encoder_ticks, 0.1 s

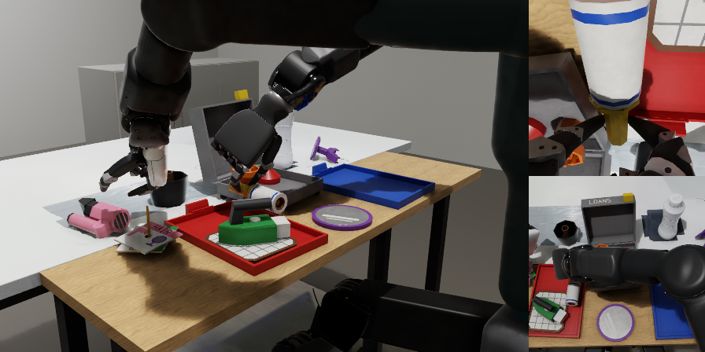R joints -96 2 104 34 -21 -8 24, 471 148 56, 39 -14 -91, 9 99 -11, 19, tips 20 73 204, 16 114 201, 3 69 135, -20 76 137, -43 84 138. L joints -84 53 -120 24 77 -2 16, 588 339 73, 65 42 -63, 16 -89 -43, 54, tips 5 78 186, 9 151 181, 20 97 133, 42 104 129, 65 111 125. Camera -164 746 349, 67 -68 -29, -72 -70 0
957,2067,3235,2437,1810,1955,2319,19,20,73,204,16,114,201,3,69,135,-20,76,137,-43,84,138,1088,2648,678,2326,2926,2023,2236,54,5,78,186,9,151,181,20,97,133,42,104,129,65,111,125

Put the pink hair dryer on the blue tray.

957,2067,3235,2437,1809,1955,2318,0,20,73,204,16,114,201,3,69,135,-20,76,137,-43,84,138,1106,2636,676,2354,2931,2032,2255,58,5,79,186,9,151,181,20,97,133,42,104,129,65,111,125
